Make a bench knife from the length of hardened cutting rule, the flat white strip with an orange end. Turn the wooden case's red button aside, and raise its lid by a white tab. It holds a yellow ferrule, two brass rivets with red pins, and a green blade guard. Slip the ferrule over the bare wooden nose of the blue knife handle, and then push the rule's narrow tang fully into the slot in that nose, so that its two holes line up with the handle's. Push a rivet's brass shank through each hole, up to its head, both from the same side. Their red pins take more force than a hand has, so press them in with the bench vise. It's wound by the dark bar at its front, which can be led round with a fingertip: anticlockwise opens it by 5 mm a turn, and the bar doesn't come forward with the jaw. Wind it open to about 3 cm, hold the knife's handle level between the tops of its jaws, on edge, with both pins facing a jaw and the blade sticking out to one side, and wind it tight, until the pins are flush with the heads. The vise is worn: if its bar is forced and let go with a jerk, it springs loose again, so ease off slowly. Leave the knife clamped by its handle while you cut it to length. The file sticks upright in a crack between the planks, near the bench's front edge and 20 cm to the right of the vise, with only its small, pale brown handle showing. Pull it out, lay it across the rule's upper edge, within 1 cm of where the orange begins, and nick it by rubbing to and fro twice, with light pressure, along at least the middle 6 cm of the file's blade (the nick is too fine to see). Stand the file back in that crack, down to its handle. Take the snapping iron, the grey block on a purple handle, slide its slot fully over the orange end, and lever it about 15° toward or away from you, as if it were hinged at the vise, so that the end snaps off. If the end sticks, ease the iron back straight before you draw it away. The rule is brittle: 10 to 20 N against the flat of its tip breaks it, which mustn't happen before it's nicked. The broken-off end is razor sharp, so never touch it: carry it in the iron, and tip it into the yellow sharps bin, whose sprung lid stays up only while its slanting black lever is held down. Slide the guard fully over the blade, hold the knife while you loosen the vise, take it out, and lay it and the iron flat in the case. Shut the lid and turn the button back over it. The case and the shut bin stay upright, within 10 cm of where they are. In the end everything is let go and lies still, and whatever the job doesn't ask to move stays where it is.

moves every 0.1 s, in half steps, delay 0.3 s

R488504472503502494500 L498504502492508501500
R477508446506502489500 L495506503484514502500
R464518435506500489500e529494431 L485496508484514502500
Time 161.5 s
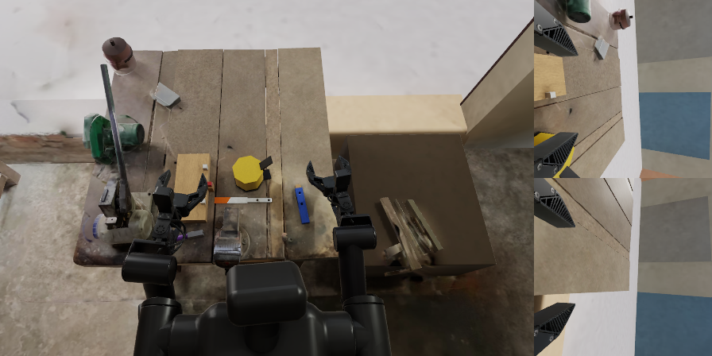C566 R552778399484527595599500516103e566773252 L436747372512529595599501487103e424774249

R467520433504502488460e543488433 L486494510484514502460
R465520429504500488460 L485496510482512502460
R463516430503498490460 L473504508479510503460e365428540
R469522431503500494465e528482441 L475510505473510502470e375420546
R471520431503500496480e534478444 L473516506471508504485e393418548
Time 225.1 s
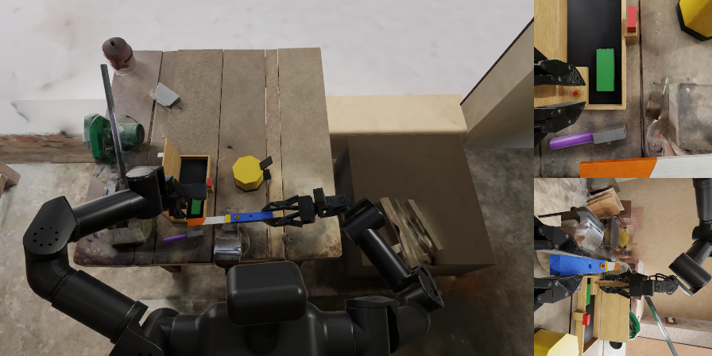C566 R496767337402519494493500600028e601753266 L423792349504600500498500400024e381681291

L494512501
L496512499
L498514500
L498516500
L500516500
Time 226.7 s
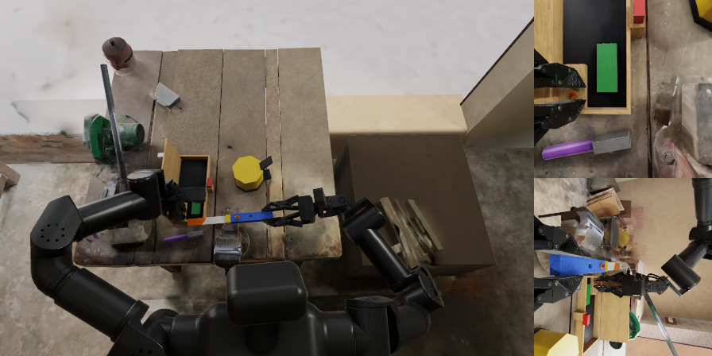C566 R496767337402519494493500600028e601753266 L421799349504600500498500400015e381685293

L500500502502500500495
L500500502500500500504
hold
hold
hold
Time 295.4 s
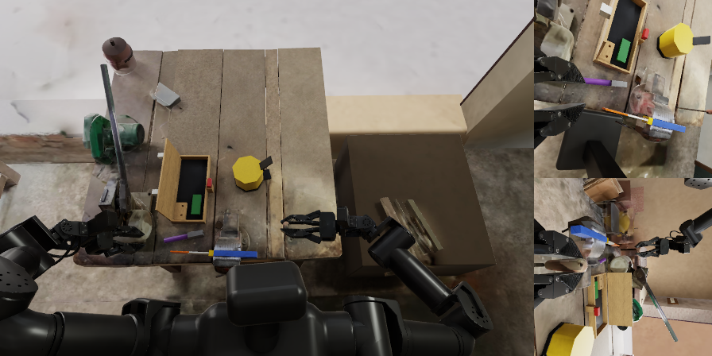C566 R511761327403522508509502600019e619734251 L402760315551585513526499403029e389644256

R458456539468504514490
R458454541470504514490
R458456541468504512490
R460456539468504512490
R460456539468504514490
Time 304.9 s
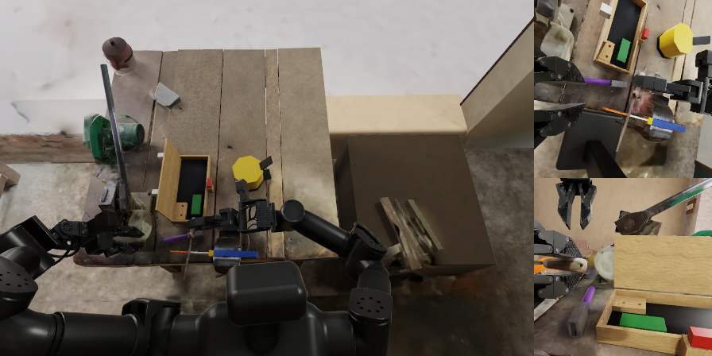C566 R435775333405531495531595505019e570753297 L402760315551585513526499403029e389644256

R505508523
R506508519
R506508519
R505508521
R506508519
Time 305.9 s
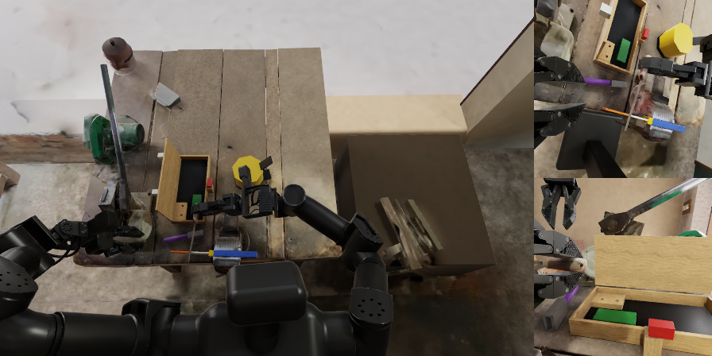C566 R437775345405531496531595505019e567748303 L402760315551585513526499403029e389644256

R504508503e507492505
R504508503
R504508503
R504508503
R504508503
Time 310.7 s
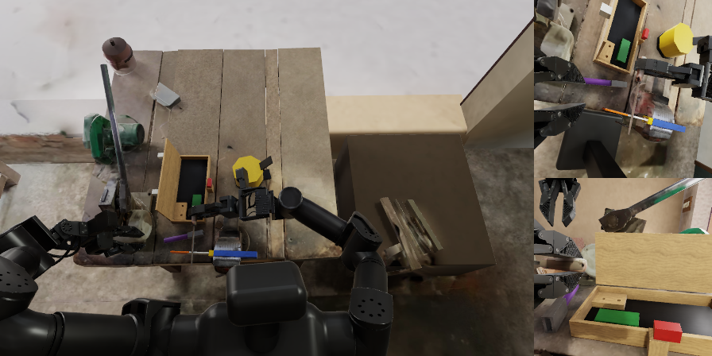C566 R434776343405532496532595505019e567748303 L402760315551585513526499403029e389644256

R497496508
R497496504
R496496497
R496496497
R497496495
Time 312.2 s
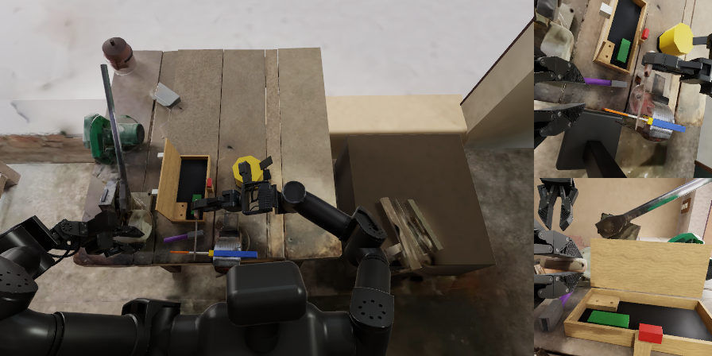C566 R438771347406533498533594508019e570744305 L402760315551585513526499403029e389644256

R538462505515502506490
R536464503515500506490
R546454504521500507490
R559448510523502507490
R536462505515500508490e529500480
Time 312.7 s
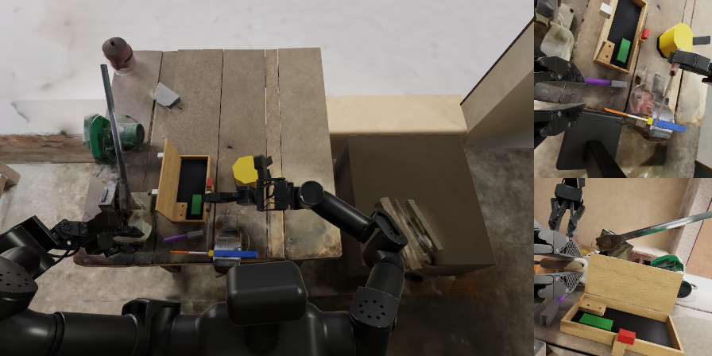C566 R449760350404529505529593524019e582742302 L402760315551585513526499403029e389644256

R536464505515502506490e527500479
R546456502519502507490
R559448510523502509490
R539462507515500506490
R540468503516502504490
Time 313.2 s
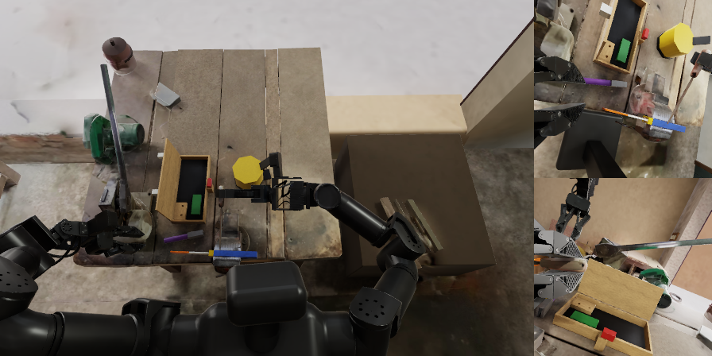C566 R461752352404524511526588539019e592740297 L402760315551585513526499403029e389644256

R551460499524502505490
R556460504524504505490
R553472493528508500490
R557482483533514496490
R548492472529512496490 L505530509504504503500
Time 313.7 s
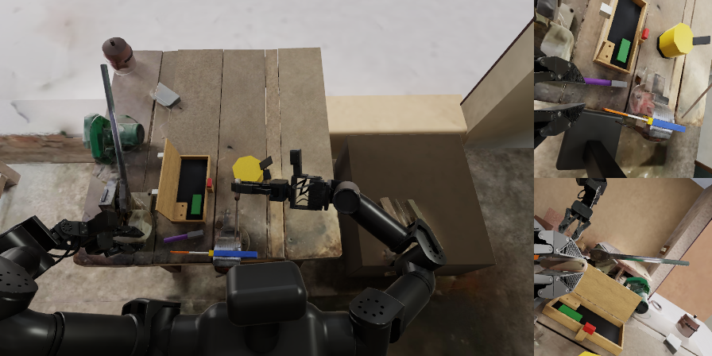C566 R475743355403517518525580555019e603735290 L402760315551585513526499403029e389644256

R534502470523510493490 L510558517506508503500
R526504473519510494490e527496449 L516568516504510503500
R526506473519512494490e525496449 L520566519503510506500
R524512471517514492490 L526566520501508508500e476536527
R520514468517512492490 L528564516499508508500e478536527
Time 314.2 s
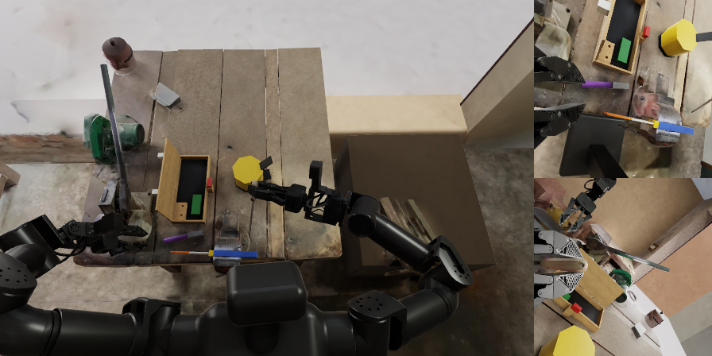C566 R487741352407516533536561570019e614731277 L403767318550586514522503403029e386648259

R520514468517512492490 L542556518497504510500
R520518468517512492490 L548554519494502513500
R517520466515512492490 L552550515494502515500
R521522466515514492490 L555546513489500519500
R521520464517514492490 L561542512487498522500
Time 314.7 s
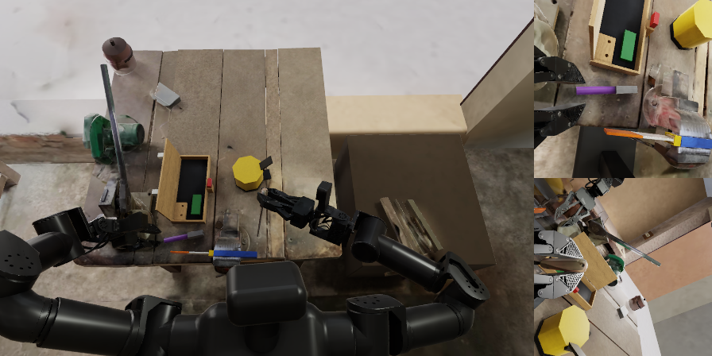C566 R495745347414516549551544574019e620728266 L409782324541590512517505402029e383655268

R516522468513510494490 L555534510487498518500
R521524464517514492490 L533518498493502509500e518506533
R529526464524520487490 L509508495e497506506
R514522468509510493490 L503502496
R512520473506508497490
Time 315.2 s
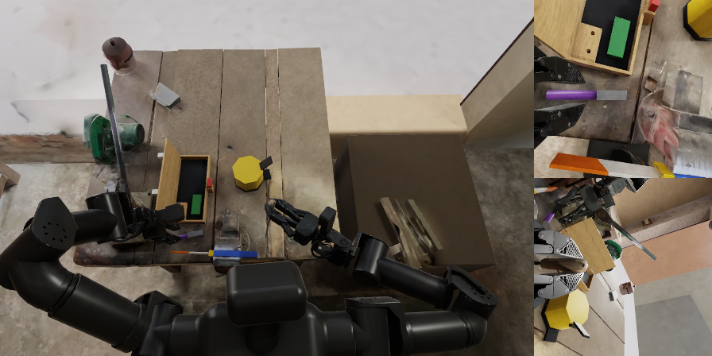C566 R501749341423513563564525573019e623724258 L421792328525597506519501402029e391654283

R519512476517512494490
R520522474513512492490
R510514485506506497490
R508510489504504499490
R510508489506506497490
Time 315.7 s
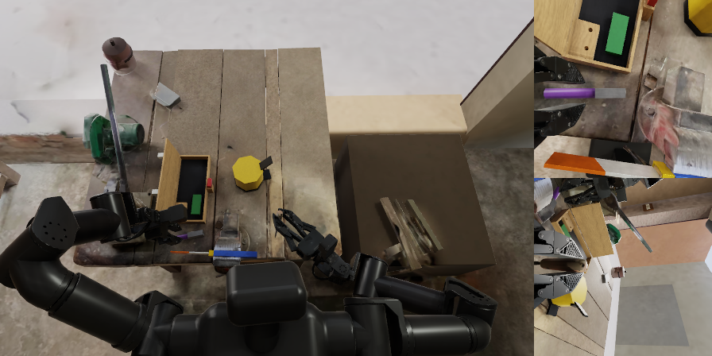C566 R507753335433507574574507567019e624724253 L421792328525597505519500402029e390655284

R508510487506506497490
R506508489506506497490
R507508491506506499490
R507506491506506499490
R507508491505506497490
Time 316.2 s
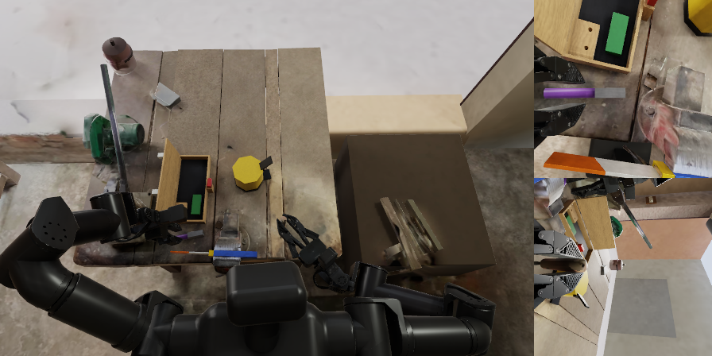C566 R510756332437504578578499563019e624724251 L422792328525597505519500402029e390655284

R503504494
hold
hold
hold
hold
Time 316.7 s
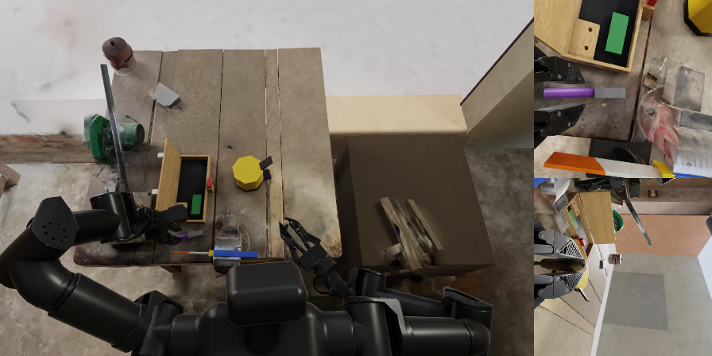C566 R512757330441502581580494559019e623726250 L422792328525597505519500402029e390655284

R498504500
R498510500
R498512500
R498512500
R498512500
R498512500
R504506499
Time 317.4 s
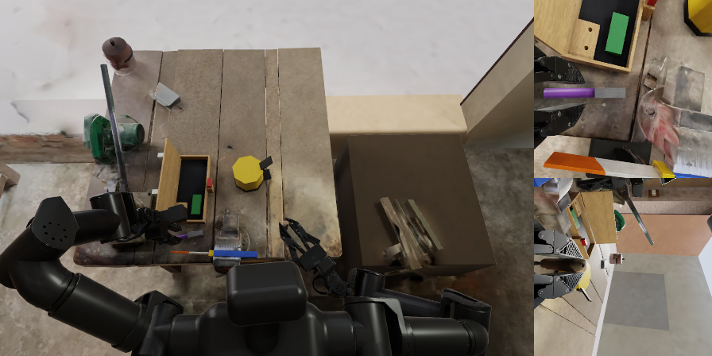C566 R512760330441503581581494559019e623727249 L422792328525597505519500402029e390655284

R512500498
R510500499
R504508501
R502514502
R502514500
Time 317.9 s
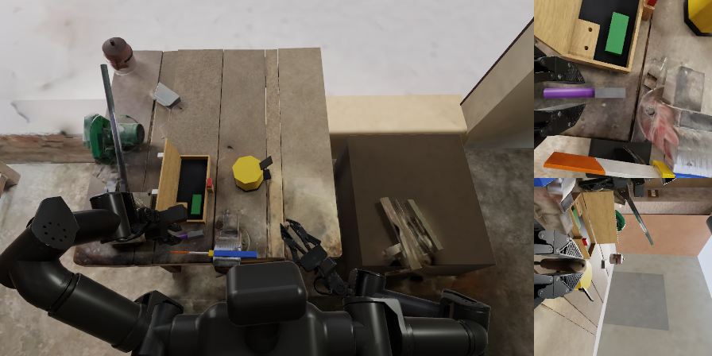C566 R513761330441502581580494559019e622727249 L422792328525597505519500402029e390655284

R500512500
R498514500
R498512500
R498512500
R498512500
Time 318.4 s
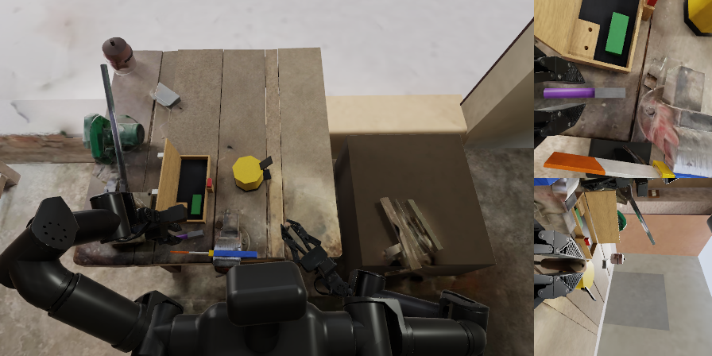C566 R513764330441502581580494559019e622728249 L422792328525597505519500402029e390655284

R498510498
R498504498
hold
hold
hold
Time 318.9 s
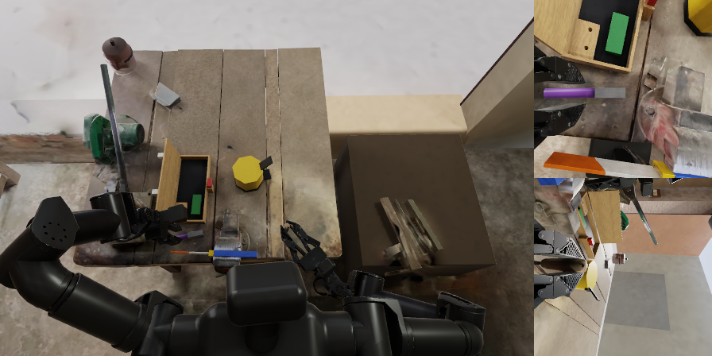C566 R513767330441503581581494559019e621731248 L422792328525597505519500402029e390655284

R498522500 L504516501
R498548500 L508532501
R500566500 L508538501
R500570500 L506534501
R500568500 L506528501
R500560500 L506524499
R500546502 L504518501
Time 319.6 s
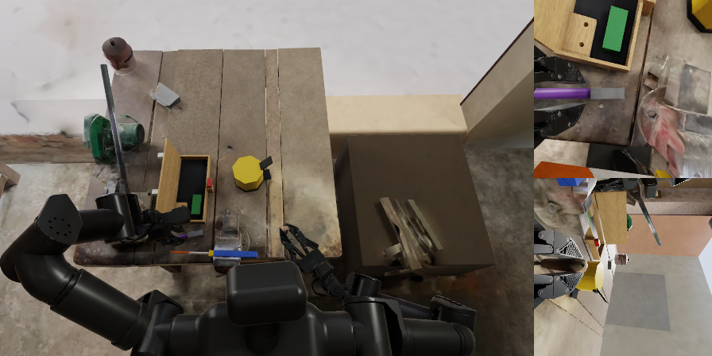C566 R513776330441502580580494559019e618737247 L423798328525597505519501402029e390659287

R500536502 L500510500e492512501
R500528500 L500504502e492508497
R500524500
R500518502
R502514502
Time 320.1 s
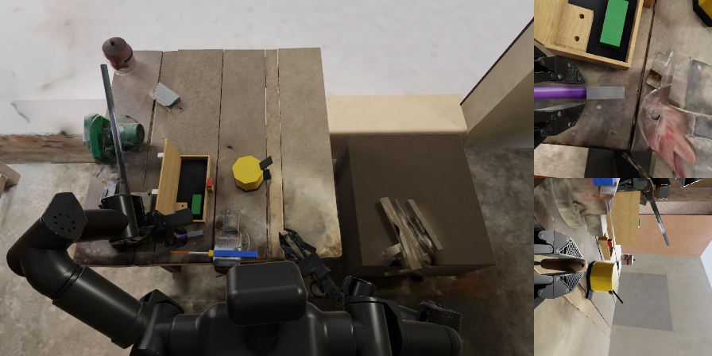C566 R513789330441502581580494559019e613745245 L424802328525597505519500402029e389662290

R502512502
R500514502
R500514502
R500512500
R500506500 L498500500500500500471
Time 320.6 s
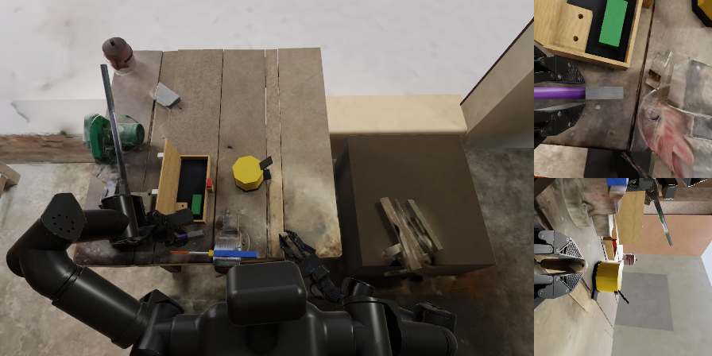C566 R513793330441503581580494559019e610747245 L424802328525597505519500402029e389663290

R500504500 L500500500500500500471
R500504500 L500500500500500500480
R500504500 L500500500500500500483
R500504500 L500500500500500500483
R500504500 L500500500500500500483
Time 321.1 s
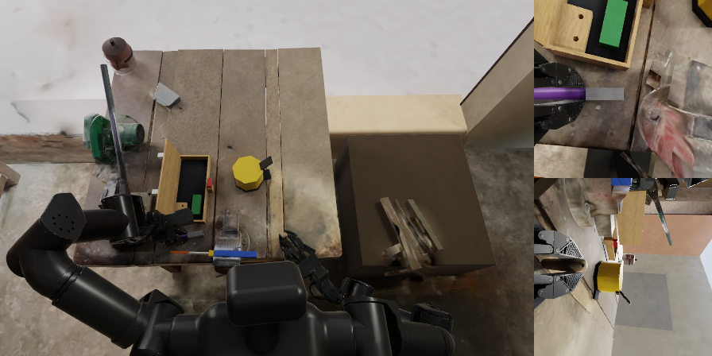C566 R513794330441502581581495559019e609749245 L424802328525597505519500402018e389662289

R500504500
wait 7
R500504500500500498518 L498470498
R500504500500500498518 L497440495
R502502500500500498515 L498442502
R500494502500500500506 L495440503
R500494502 L497432495e497462445
R500494502 L498442502e497470451
R506466497 L488456502502504498490
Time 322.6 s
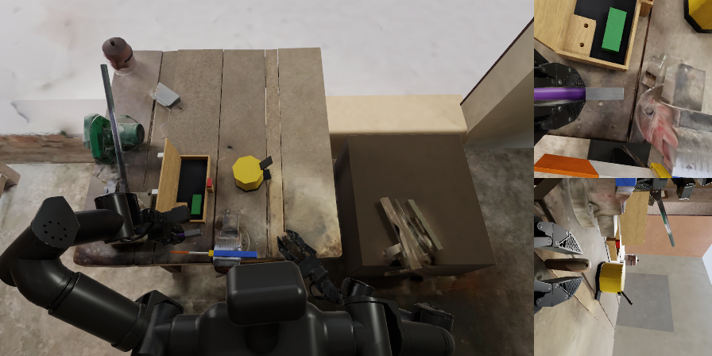C566 R513796330441503580580493559034e610748245 L423793327525597504519500402018e389656284

R509436493 L475462495500508498490
R511420493 L464462497502508498490
R506448497 L477474503
R495460524497502504465 L471486502502504500490
R487460549495504505465 L462492497500510500490
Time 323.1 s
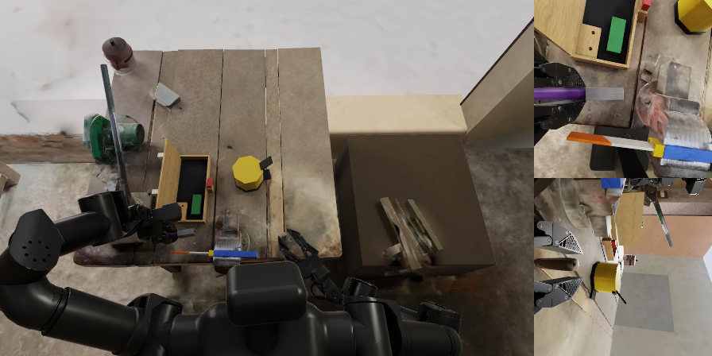C566 R514789329441504580580493559035e613744245 L419781325526597502514499401018e389650274

R482442560497502506475 L450492497500512500490
R486458541499500504494 L470494500500506498490e480512481
R486456541501500504500 L470496496500506498490e479514479
R483462552495502503500 L455496492500510500490
R479446564497502504500 L439498490500508502490
